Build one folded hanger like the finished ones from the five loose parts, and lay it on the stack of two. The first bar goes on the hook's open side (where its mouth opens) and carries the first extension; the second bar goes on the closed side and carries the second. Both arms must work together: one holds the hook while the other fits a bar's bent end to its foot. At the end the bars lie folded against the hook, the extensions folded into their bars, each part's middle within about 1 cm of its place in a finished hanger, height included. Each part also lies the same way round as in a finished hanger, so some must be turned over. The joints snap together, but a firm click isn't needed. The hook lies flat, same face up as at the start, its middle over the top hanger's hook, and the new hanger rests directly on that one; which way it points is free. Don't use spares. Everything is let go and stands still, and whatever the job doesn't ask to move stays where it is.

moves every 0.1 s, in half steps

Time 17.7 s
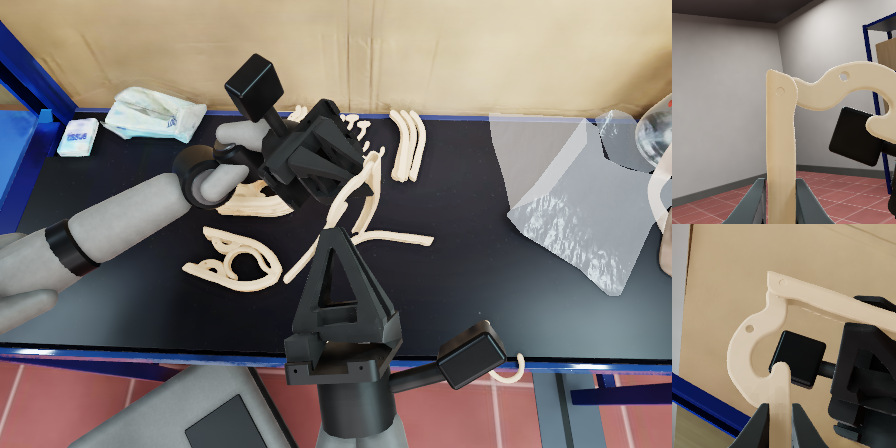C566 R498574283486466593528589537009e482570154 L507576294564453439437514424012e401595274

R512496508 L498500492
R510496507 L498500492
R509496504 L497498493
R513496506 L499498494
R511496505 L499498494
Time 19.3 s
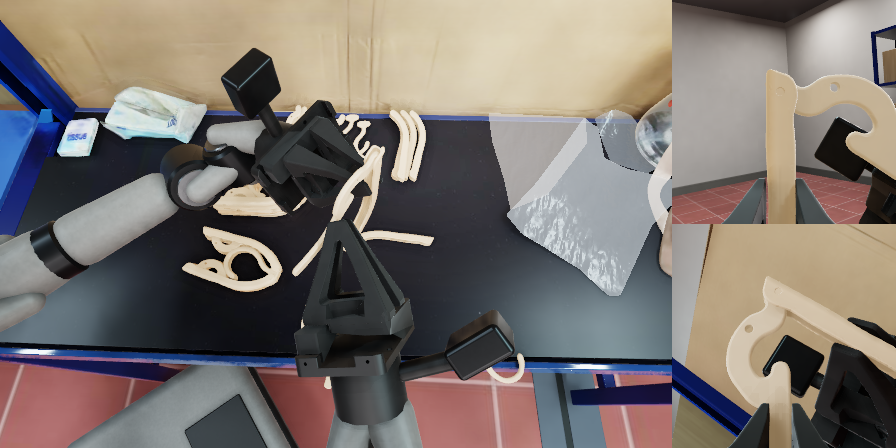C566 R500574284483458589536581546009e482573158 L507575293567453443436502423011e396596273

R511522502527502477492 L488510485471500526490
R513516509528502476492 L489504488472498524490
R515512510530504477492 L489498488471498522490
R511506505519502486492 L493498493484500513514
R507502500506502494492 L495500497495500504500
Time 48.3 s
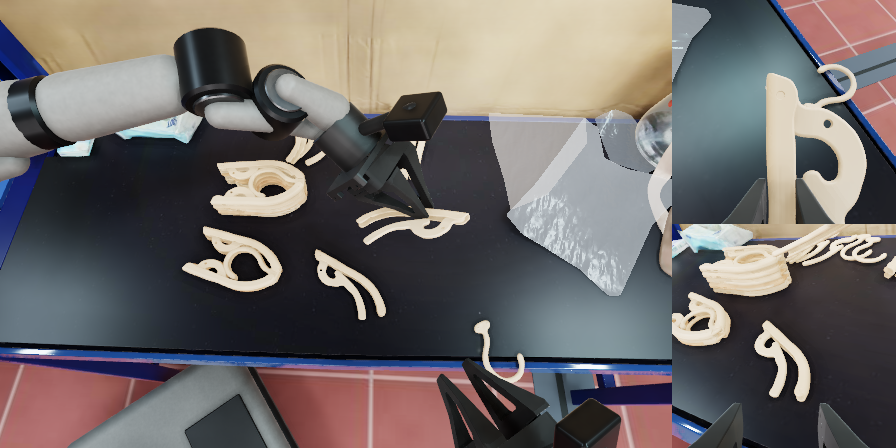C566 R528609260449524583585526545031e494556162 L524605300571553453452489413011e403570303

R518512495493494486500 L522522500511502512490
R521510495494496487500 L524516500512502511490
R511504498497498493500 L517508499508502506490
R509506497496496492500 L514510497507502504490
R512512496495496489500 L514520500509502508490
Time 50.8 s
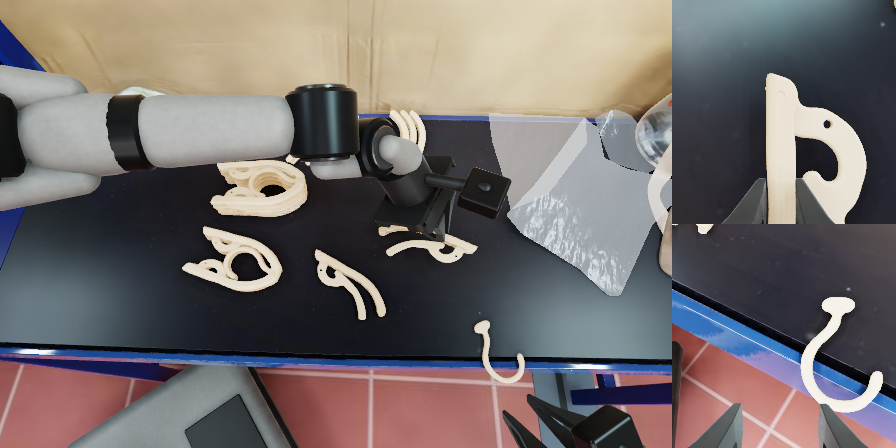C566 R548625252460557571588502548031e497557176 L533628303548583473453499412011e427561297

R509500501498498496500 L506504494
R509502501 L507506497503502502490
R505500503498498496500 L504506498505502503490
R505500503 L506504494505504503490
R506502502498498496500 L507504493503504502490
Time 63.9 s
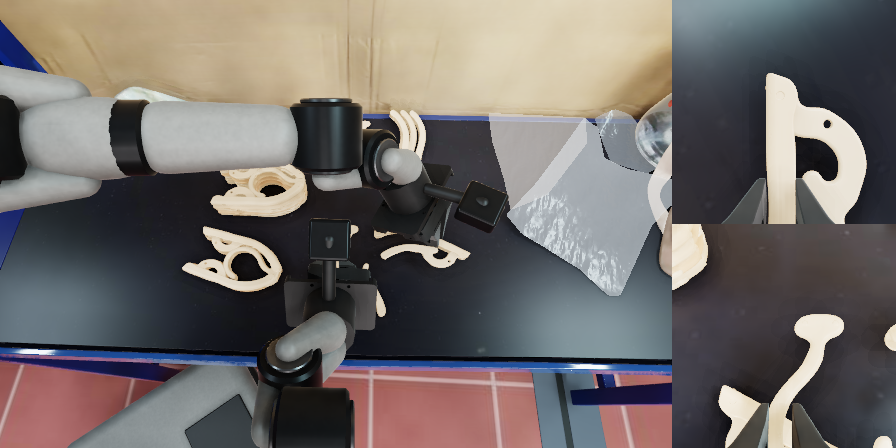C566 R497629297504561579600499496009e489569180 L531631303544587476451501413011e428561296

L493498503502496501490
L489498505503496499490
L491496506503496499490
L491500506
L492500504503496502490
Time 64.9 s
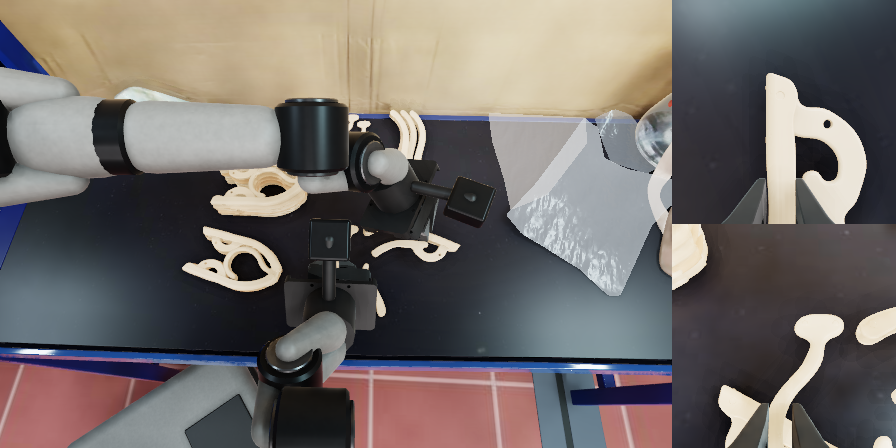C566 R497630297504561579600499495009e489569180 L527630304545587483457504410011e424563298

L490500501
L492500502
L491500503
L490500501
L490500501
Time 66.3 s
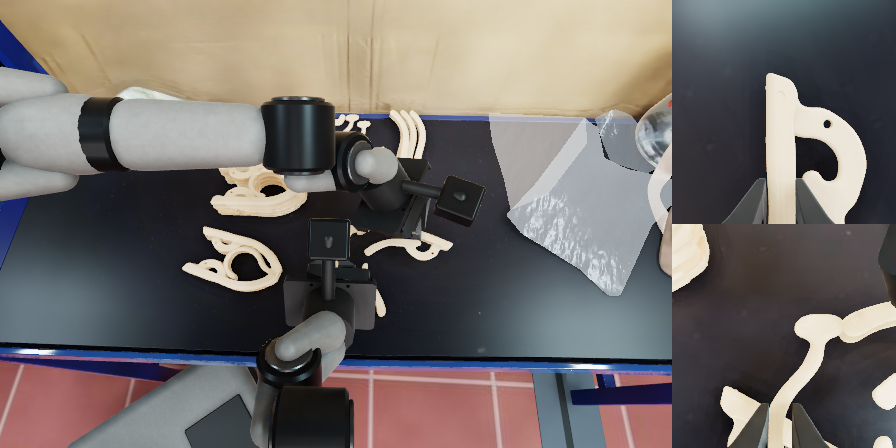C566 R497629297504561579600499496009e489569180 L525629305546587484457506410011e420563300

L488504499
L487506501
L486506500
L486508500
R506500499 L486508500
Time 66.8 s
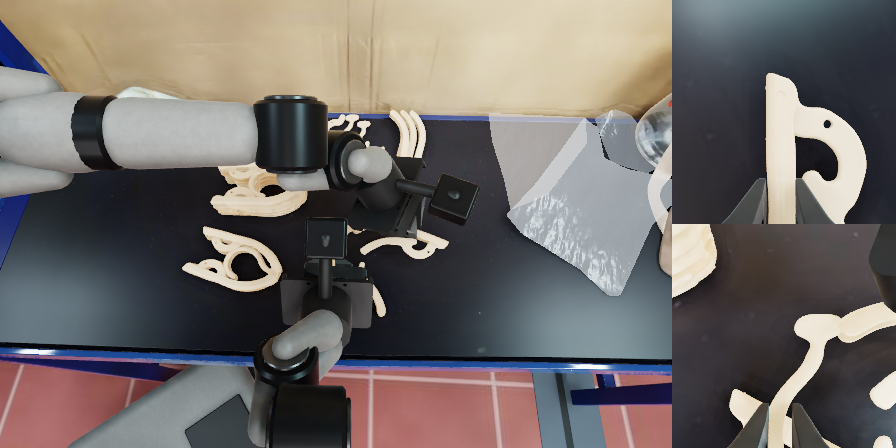C566 R496630298503560580600500496009e488569180 L524629305547587484457506410011e419564300

R506498499 L483508501
R508498498 L481508499
R508500498 L483510501
R508498498 L486510500
R508498498 L483510501
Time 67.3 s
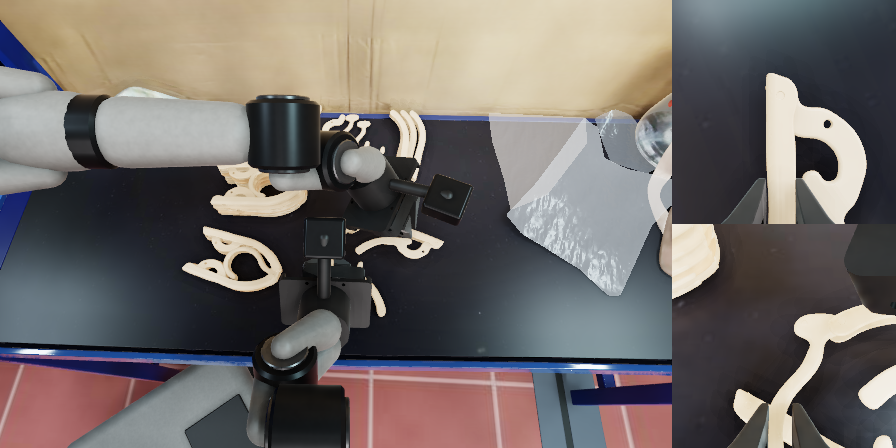C566 R495630298503561580600500496009e488570180 L522629305547587484457506410011e417564301

R509498497 L480510501
R513498499 L482512502
R516498498 L482512502
R517498497 L481512499
R518498495 L478514500
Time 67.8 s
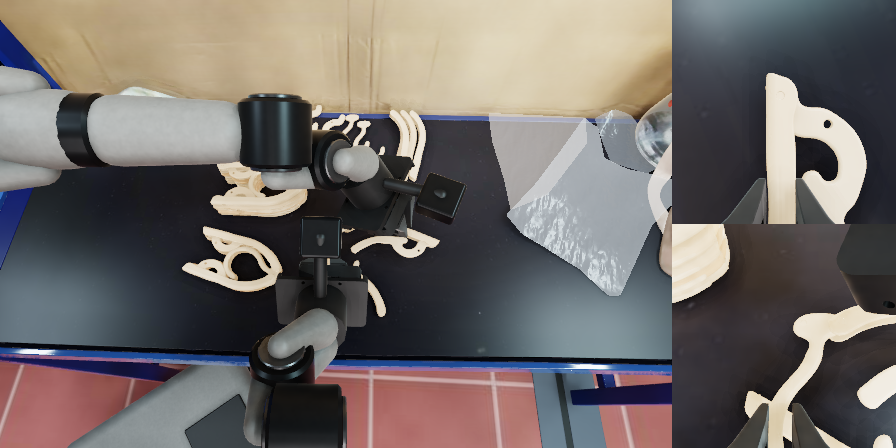C566 R494630298502560580600501497009e488570180 L520629306547587484457507410011e415564302

R519498496 L478514500
R521498497 L481514499497500505490
R524498497 L484514499497500505490
R525498495501504496492 L485512497497500505490
R525498495501504496492 L485512497497500505490
R525500495498504496492 L487512498
R525500495498504496492 L487514498497500505490
R525498495501504496492 L487512498
R525496495501504496492 L487512498
R525498495498504496492 L487512498
R525498495498504496492 L498510496
R525496495501504496492 L511506495
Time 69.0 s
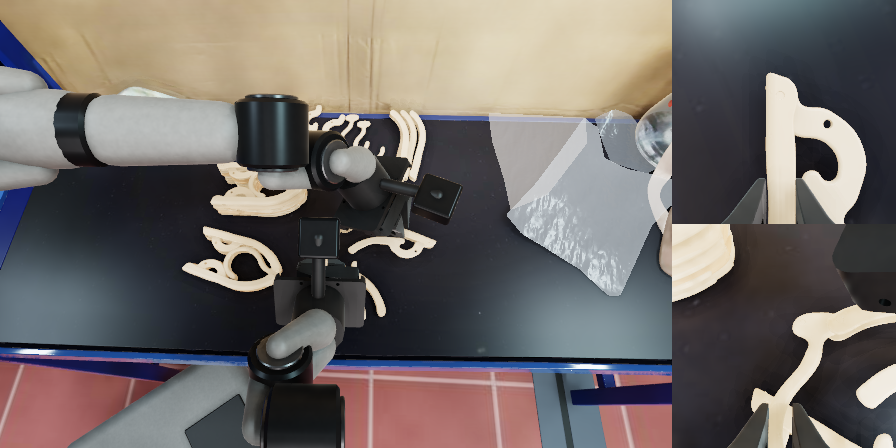C566 R494630297501561579600502497009e488570180 L520630305547587484457506410012e415564302

R526496498501504496492 L521502495
R523494498501504496492 L525496495
R513496499 L515496496501502503514
R504496501 L506496499
hold
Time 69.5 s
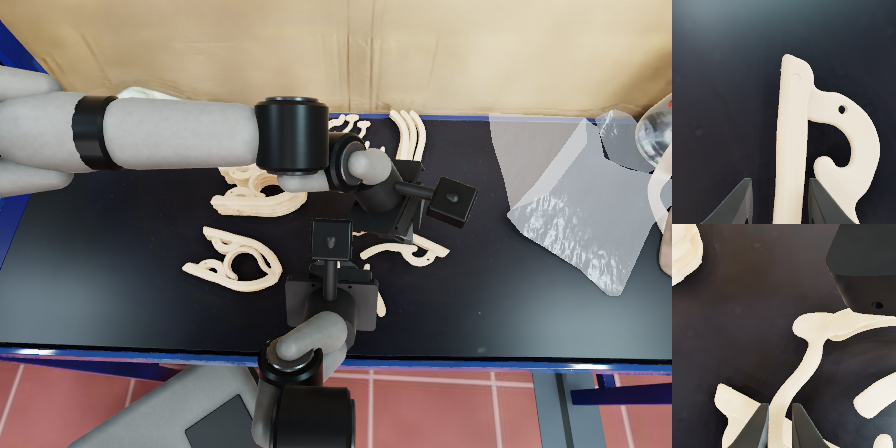C566 R498630297505561579600499494009e489569180 L523630305545588483457504410023e419564300

R493500503 L502498501500500500493
R492502502 L502498501500500500491
R490504501 L502498501501500498494
R490502501
R493502500 L503498502
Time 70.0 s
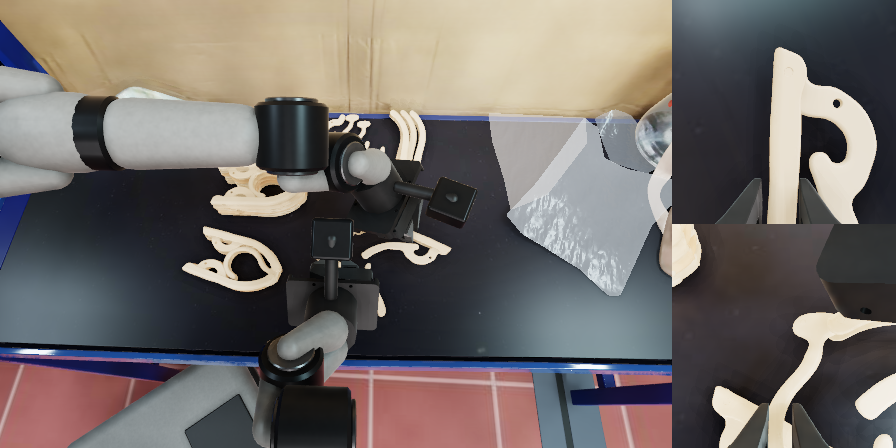C566 R498629297505561579600499494009e489569180 L523630305545588483457505410015e419564300

R496502499
R496502499 L500486500
L500474500
L501474498
Re491514496 L488488497499500502536
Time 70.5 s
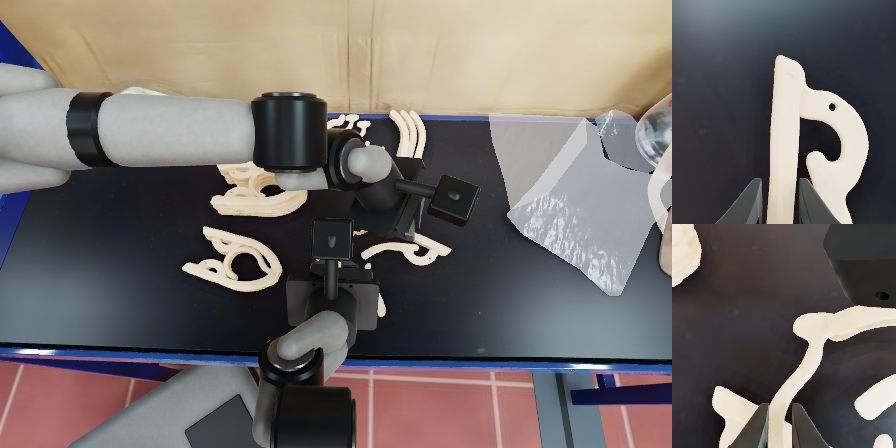C566 R498630297505561579600499495009e489569180 L522627304545588484457505410021e418563301

Re491514496 L478492493497500501536
L470498492497500501523
L467504492499500502505
L476522496
L489530498
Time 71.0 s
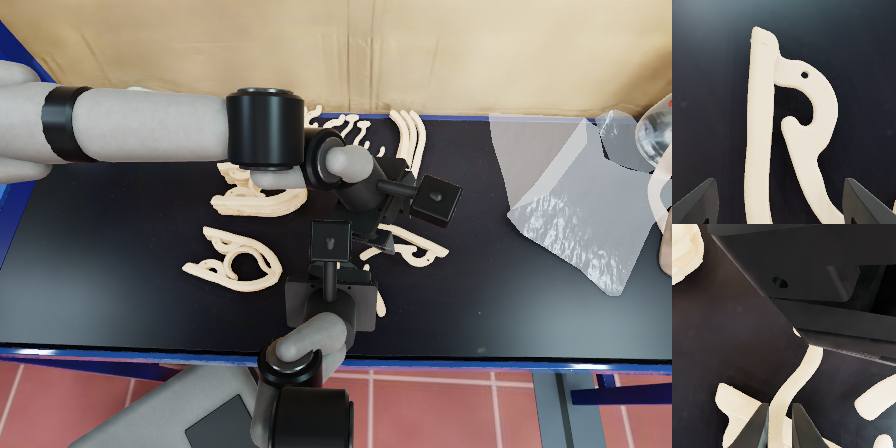C566 R498630297505561579600499495009e488571179 L517627303544588483457504410050e414564303

L497530498
L503518507501500498478
L509504511501500498478
Re491512496 L510500517501500498473
R503496502e491514496 L509500518500500500486
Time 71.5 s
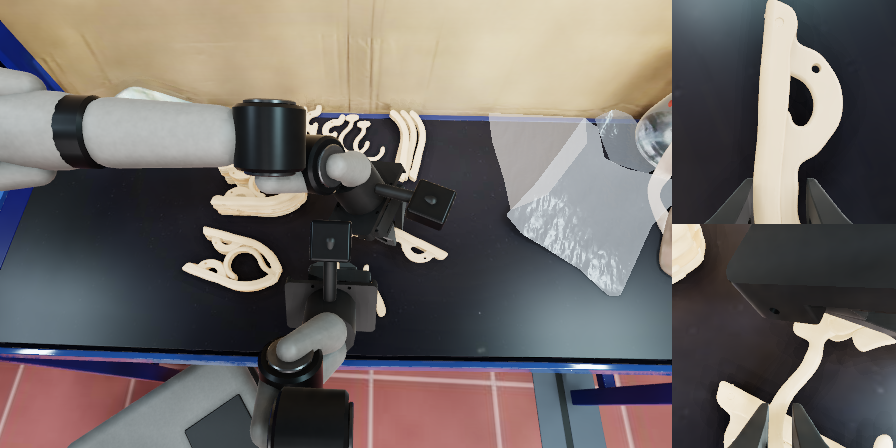C566 R498630297504561579600499495009e487572179 L517631305544588483457504410017e414565302

L507498514500498500492
L505496511
L503484509501498498509
L503472507501498498509
L503462502501500498507
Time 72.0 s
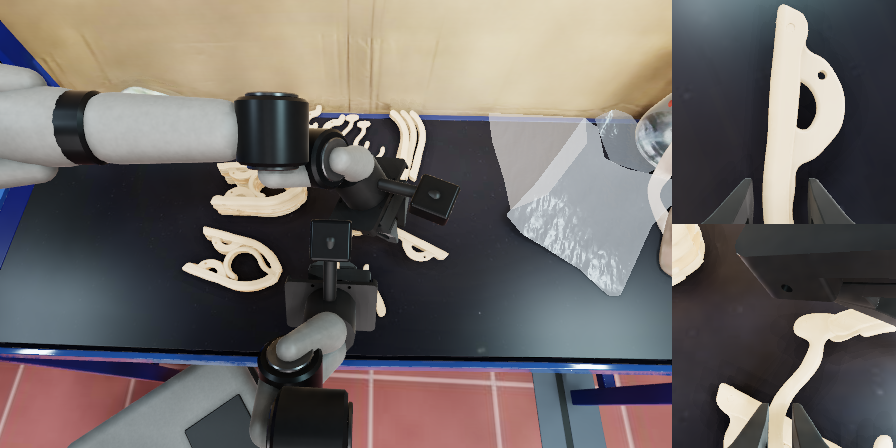C566 R498630297505561579600499495009e486572179 L518629305544588483457504410022e414564302

L504462501
R509500489500506500492 L496472507498502499538
R515502481499512502492 L489482509497504498538
R524504475497516501492 L486484514497504498524
R528508468497516501492 L486482514496504495505
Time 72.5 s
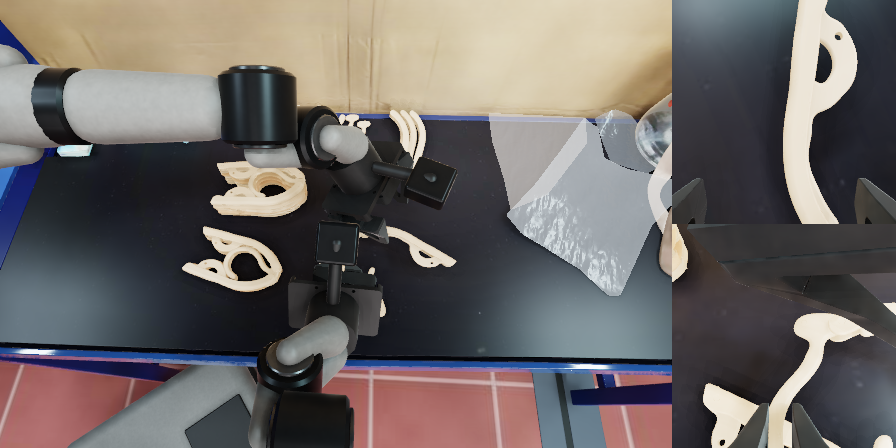C566 R500629295509560579599500488009e486573177 L516624307545587481455504411060e412561305

R527506470497516501492e482518476 L488482511496506495500
R524504475497514501492e480522479 L491484511495504497500
R517508475497514501492 L481492504495504497500
R517508475497514501492 L477490499496506495500
R522506474497516501492 L469496499497506498500
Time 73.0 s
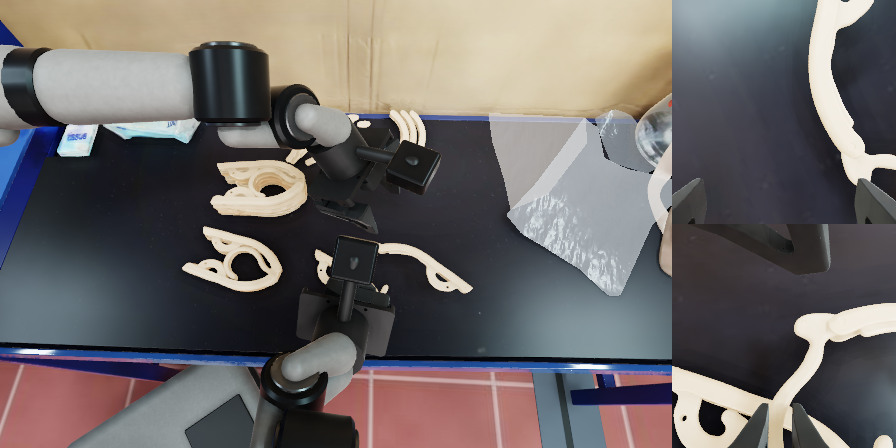C566 R505628290518561577597501477009e482577173 L512621309547586478451504413060e406560308

R524504475497516501492 L466502501496504499500
R519506475497514501492e474526485 L468498500495504497500
R521506473497514501492e468532486 L468496500495504497500
R508510481499510502492 L478498500
R498508489499508502492 L479502495497504498500
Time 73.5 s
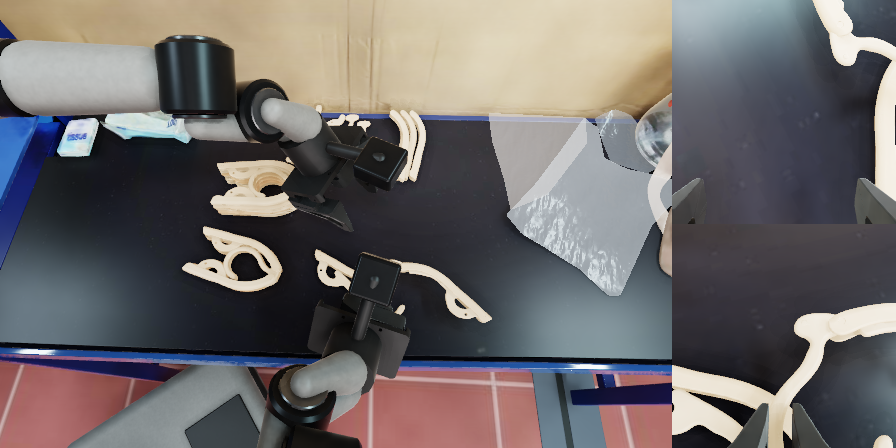C566 R510629285525562574594501467009e478581171 L505621309547584475449503414060e398559310

R508502488499510502492 L478500490495504497500
R513500487499512502492e469528499 L470502492495504497500
R516500487498512499492e461534500 L467504495
R505504489499512502492 L468504493497504498500
R498508489499508504492 L473504494
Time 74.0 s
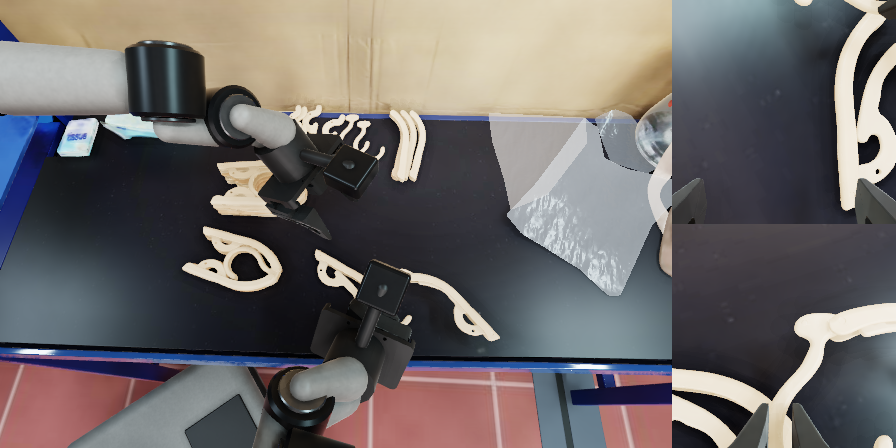C566 R512629283531563571591501459009e472586171 L498622307548583470445501416060e391559311

R512502486500510500492 L474502495497502498500
R514500486500510500492e461528505 L479500495498502496500
R509502487499510502492e453534509 L482502495498502496500
R497506493499508504492 L484502492498502496500
R492504497501506503492 L485502490
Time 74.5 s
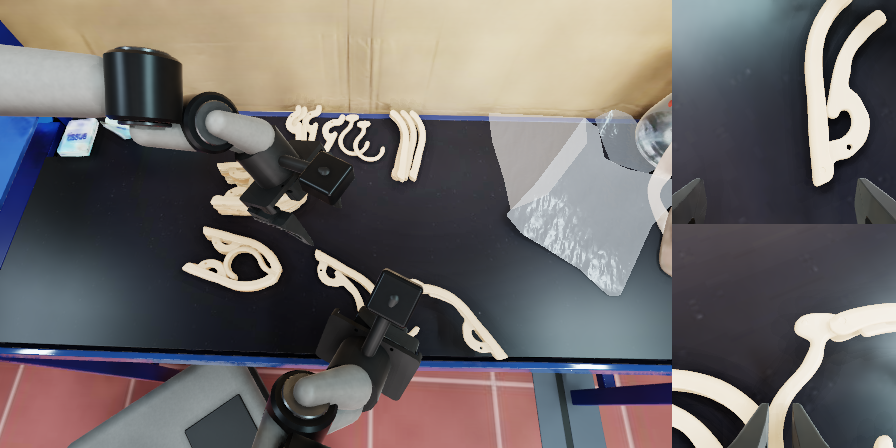C566 R515629280536563569588501452009e465591172 L493623305548582468443501417060e386558311

R503500495500506500492e469520510 L488500492497502498500
R508500491500508500492e462522513 L490500493
R501504496501506503492 L492500494498502499500
R494504498 L491500492
R503502495499504502492e472514513 L491500492498502496500
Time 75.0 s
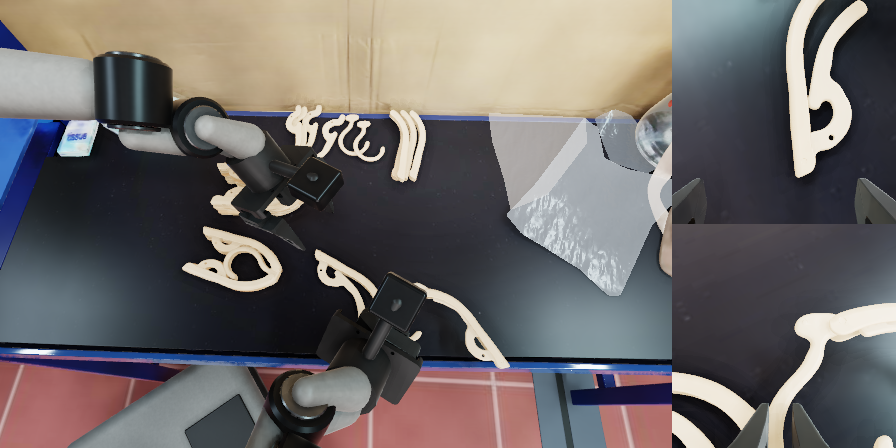C566 R516628279540563567585501448009e460594174 L491624304548581466442501419060e384557311

R506500494e464518517 L491500492
R498502499501504503492 L491500496
R496502499 L495498497
R503502495500504500492 L496498495499502497500
R504502493e475510512 L494498494
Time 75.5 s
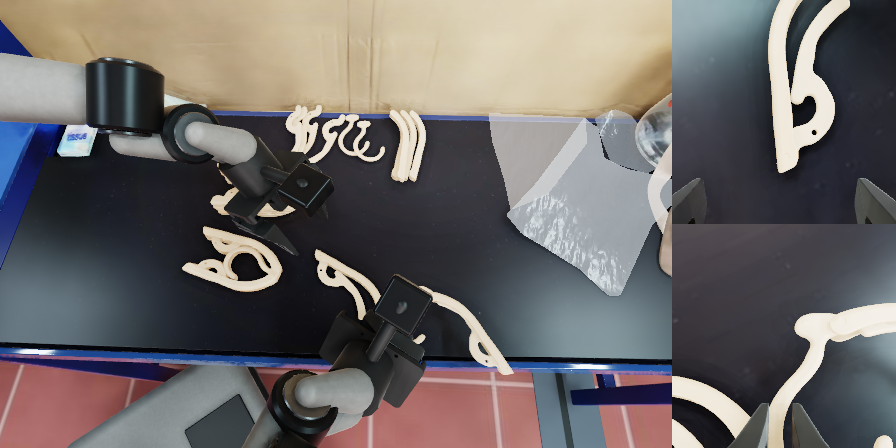C566 R517628278542563565584501446009e455597176 L489624302548580465441501419060e382557311

R503502495500506500492e470512516 L493498496
R497502498 L493500496497502498500
R499502497501504503492 L494500494
R503500495 L493500496
R503502495500504500492e479506513 L493498496
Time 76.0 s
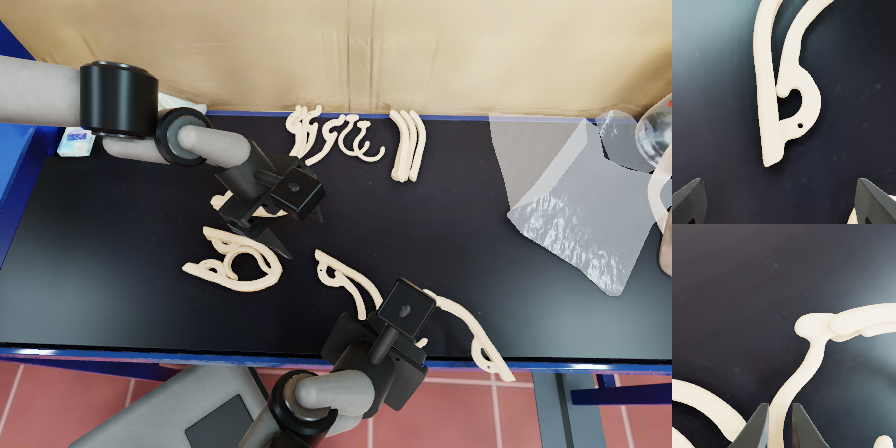C566 R518628277544563564582501443009e452598178 L487625301548580464440500420060e380557311

R502502497e481506511 L498496496
R496504499 L501496498
R494502501 L503496499
R497502501 L503496499
hold
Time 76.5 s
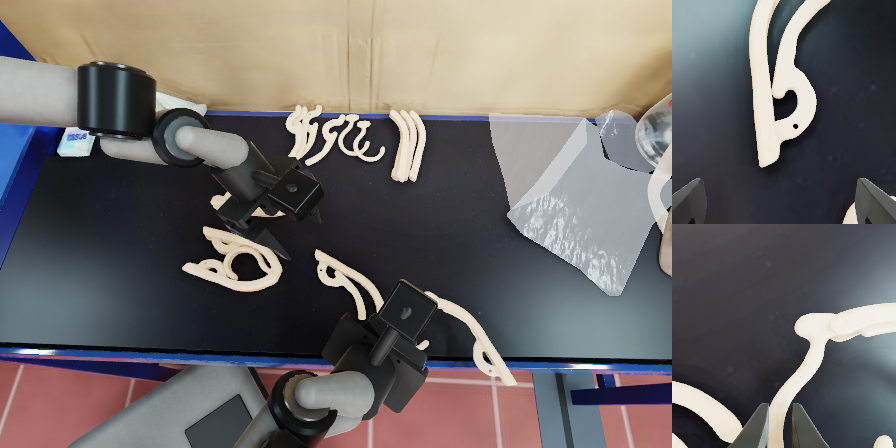C566 R518628277545563564581501442009e449599179 L487625301549580464440500420060e380557311

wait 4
L509504494
L517508485500502500500
L524512482
L521518480
L520512485
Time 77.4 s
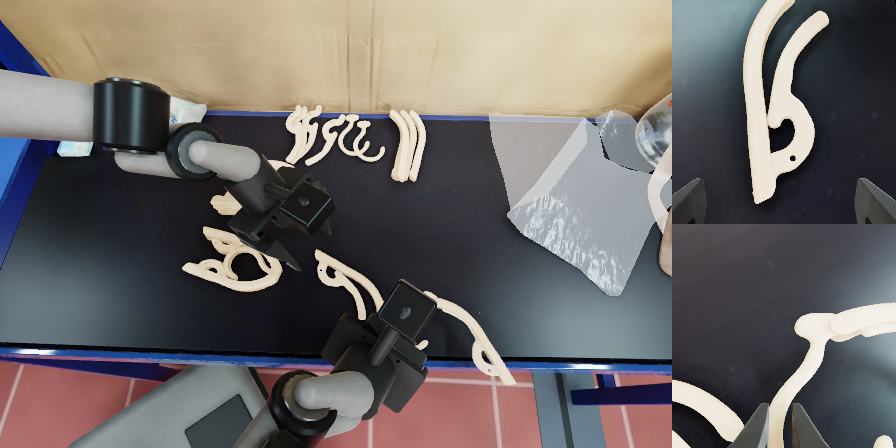C566 R518628277544563564582501442009e449599179 L490627298549579463440500420060e383560310

L515508488500502500500
L513512492
L510516492
L512516486502504501500
L512512486
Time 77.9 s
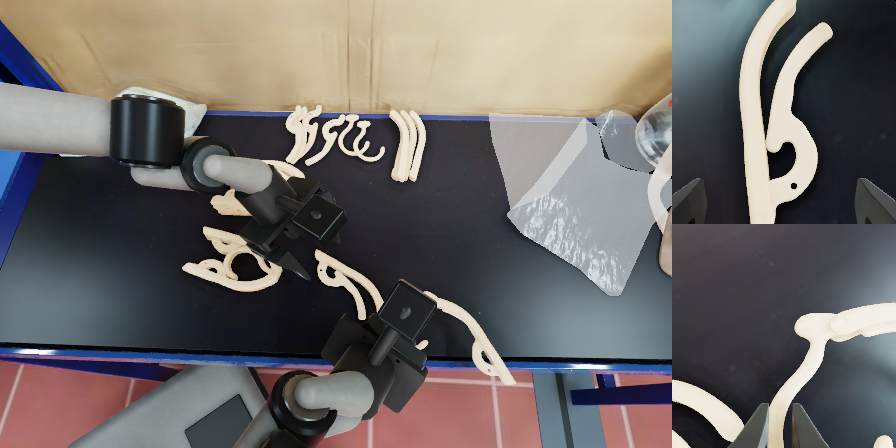C566 R518628277544563564582501442009e449599179 L493630296549579463439501421060e385563308

L511510491
L510510492
L508510491
L506508492
L504508493499504502500
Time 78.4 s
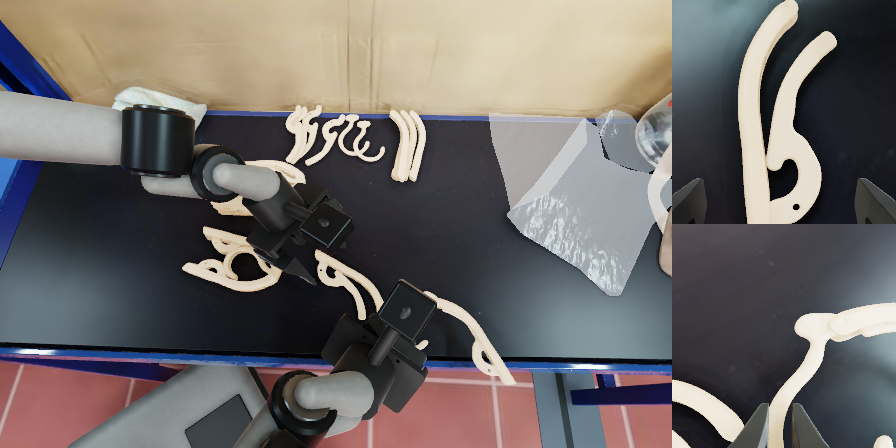C566 R518628277544563564582501442009e449599179 L495631294549579463439501421060e387565308

L503510495
L502512497
L503510492
L503512492
L503514492
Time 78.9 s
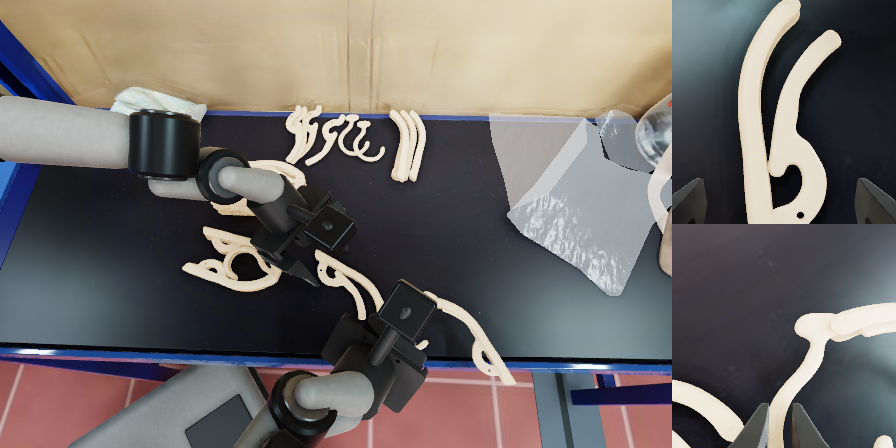C566 R518628277544563564582501442009e449599179 L496633294549579463439501421060e388565307

L502514494
L500512493
L500512493499504502500
L501514491
L500514493
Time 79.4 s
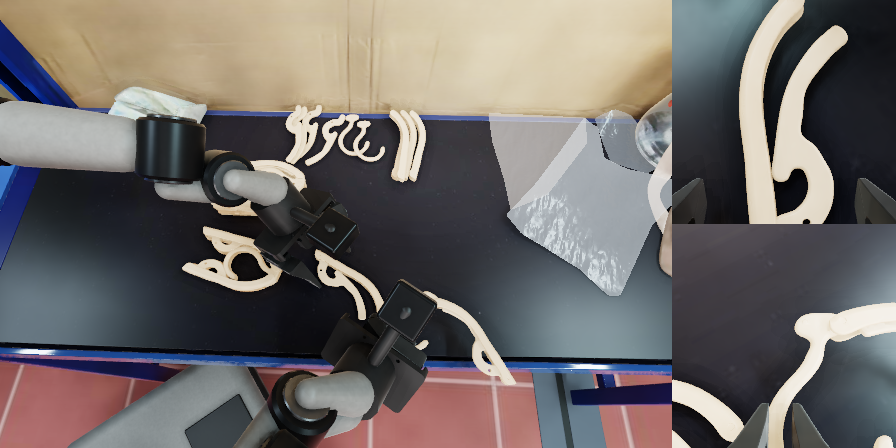C566 R518628277544563564582501442009e449599179 L496635295549579463438501422060e389566306

L501508491
L500506493
L499506494
L497506493
L496506495
L498504496
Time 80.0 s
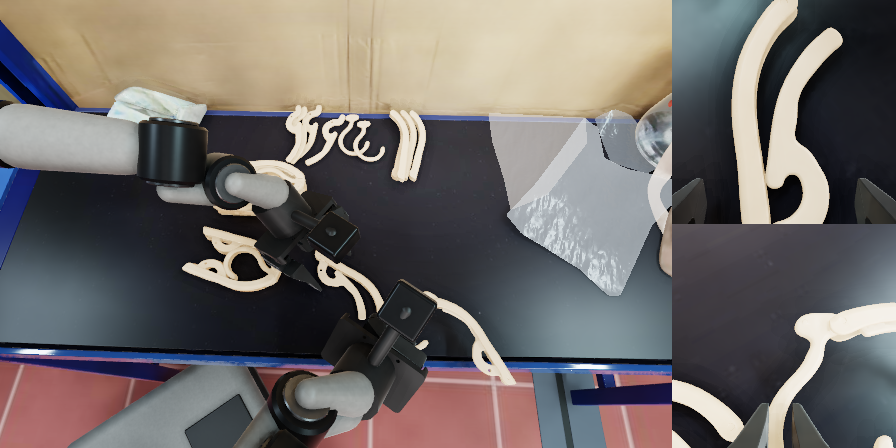C566 R518628277544563564582501442009e449599179 L496636294548579462437500422060e389567306

hold
hold
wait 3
L501504498500502500491
L501508498501502498491
L501508498501500498487
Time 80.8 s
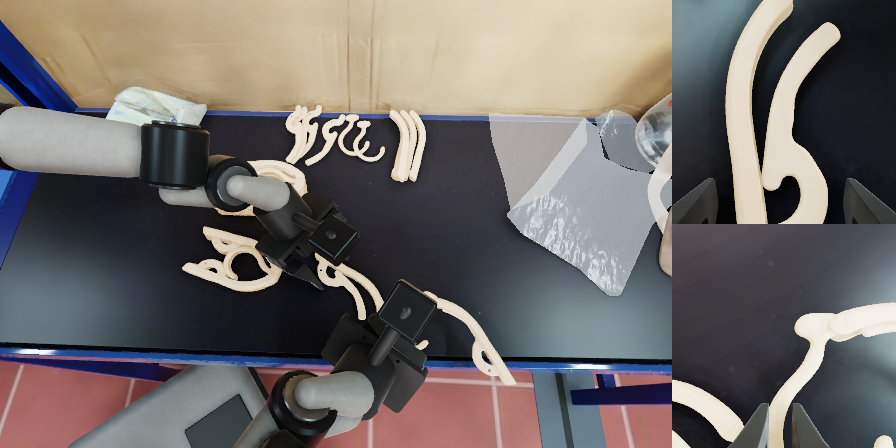C566 R518628277544563564582501442009e449599179 L496637293547579461436500423049e390567306

L503508499500500500492
L502506501
hold
L500502500500500500460
L500502500500500500460
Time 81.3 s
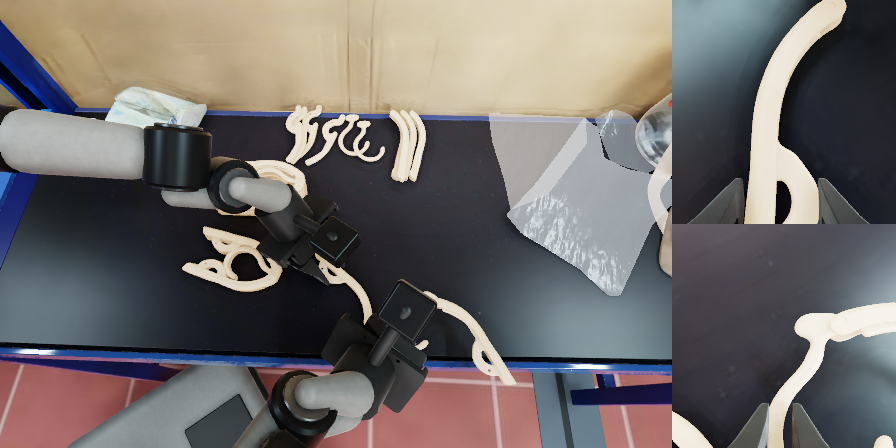C566 R518628277544563564582501442009e449599179 L496637293547579461436500423029e390568306

L499502502500498500471
L499502502500498500471
L500502500500500500471
L500492500
L499484502
L506480509500494500490
L510480517501488498490
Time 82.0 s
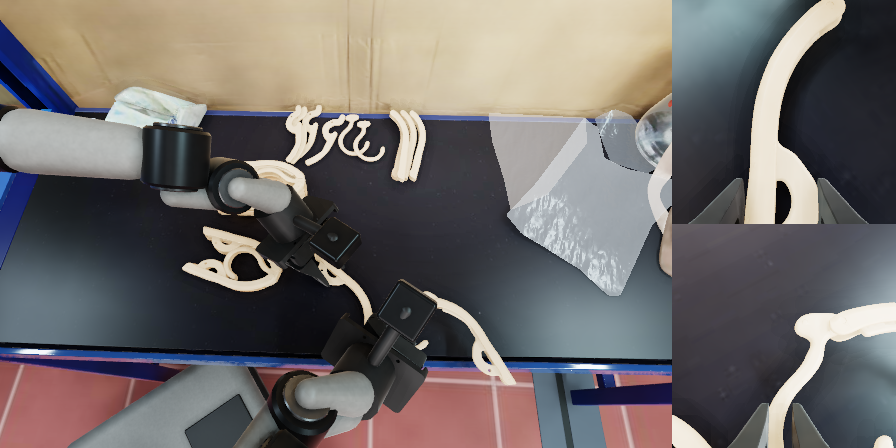C566 R518628277544563564582501442009e449599179 L496637293547579462438500422029e390567306

L515482524501484498490
L517478521499486497490
L510486514501490498490
L514480514499484497490
L515474520498476499490
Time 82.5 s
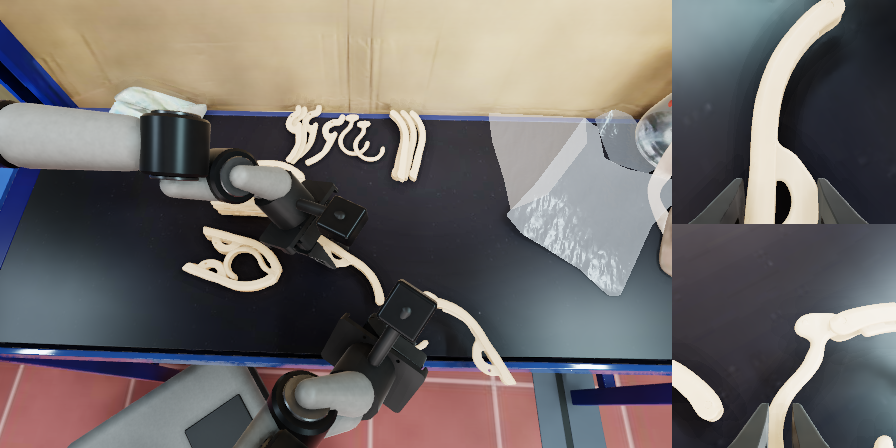C566 R518628277544563564582501442009e449599179 L498634299552580470449501414029e390568306

L513470521499472497490
L509470511499472497490
L508482498498484499490
L510490492
L511492495
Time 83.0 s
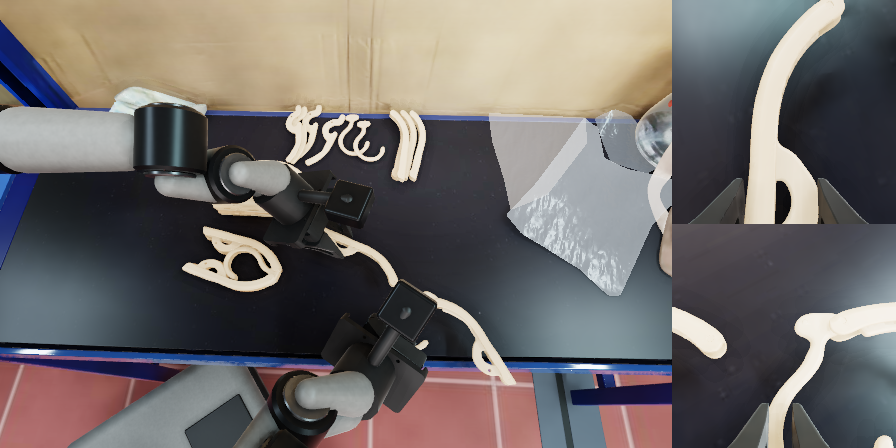C566 R518628277544563564582501442009e449599179 L500630300557579477462500408029e390570304

L511492498
L512494496
L511496495
L510494499
L508492503
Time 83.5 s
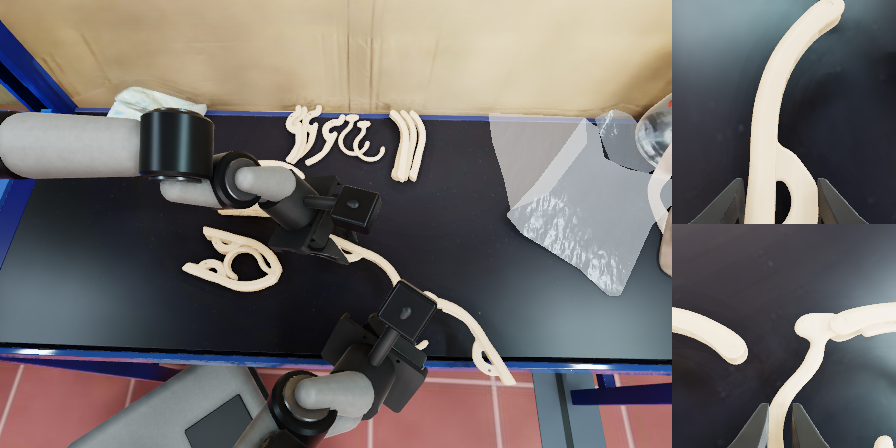C566 R518628277544563564582501442009e449599179 L502630299557579476462499408029e391571303

L504494505
L502496504
L504494505
L502494504
L503496502
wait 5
L503500499
L507500497
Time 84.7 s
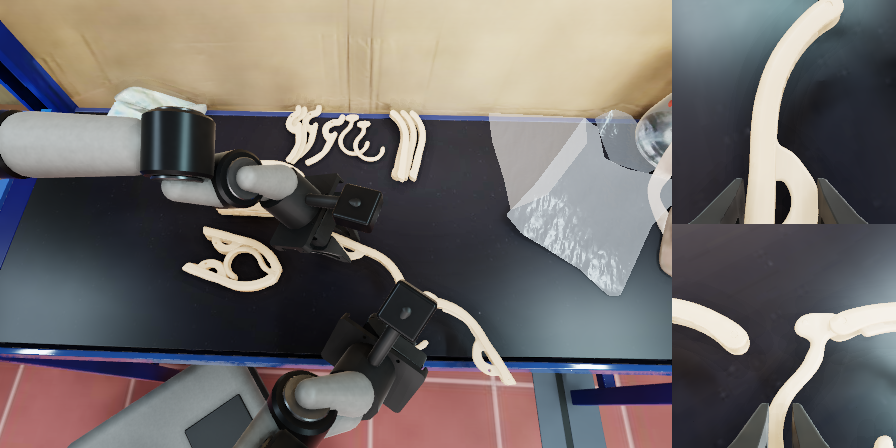C566 R518628277544563564582501442009e449599179 L503630299557579477462501407029e392571303

L509500497501500498490
L508502498
L506502499
L507500500
L508500498499500497490
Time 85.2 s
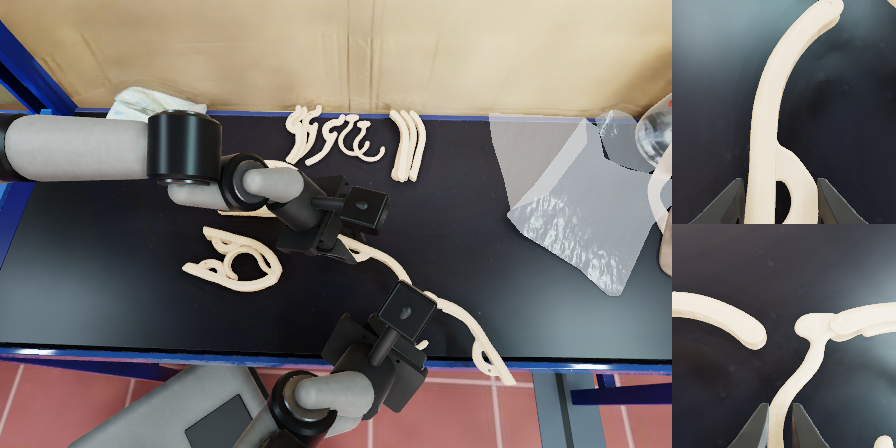C566 R518628277544563564582501442009e449599179 L505629298558579478462501407029e393572303

L509502497
L507504497
L507502497
L508500496
L508500496
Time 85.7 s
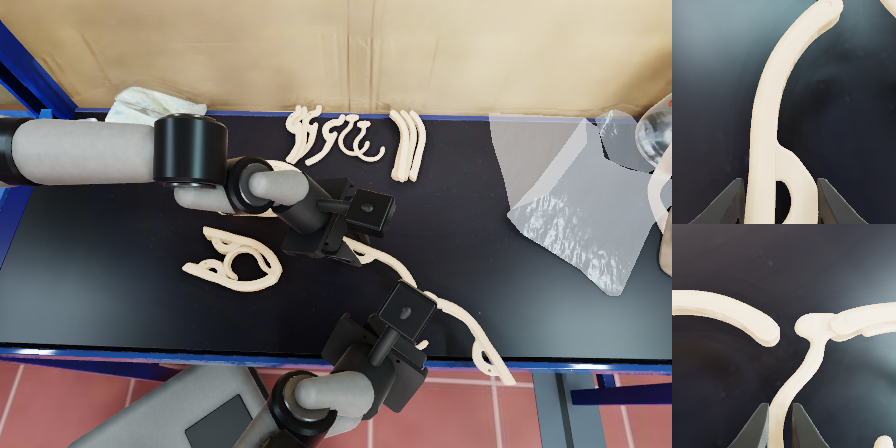C566 R518628277544563564582501442009e449599179 L506630298558578478463501407029e395572302

L508500496
L507500497
L507500497
L507500497
L504500498
